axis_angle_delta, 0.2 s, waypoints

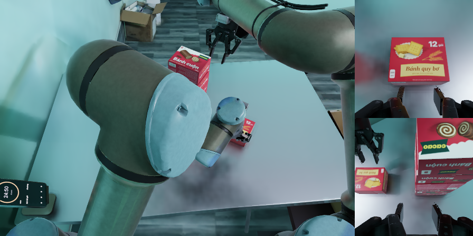R 675 -151 237, -37 22 -90, 51 86 0, 48. L 426 -200 77, 36 -22 -91, -52 -86 0, 48. Camera -111 8 884, 61 -1 -79, 0 -100 0

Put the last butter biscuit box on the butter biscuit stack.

right position: -3.5 -4.8 -6.6; rotation: 0.28 -0.95 0.16 0.3; gripper: 4.9
left position: 0.0 0.0 0.0; gripper: 4.8
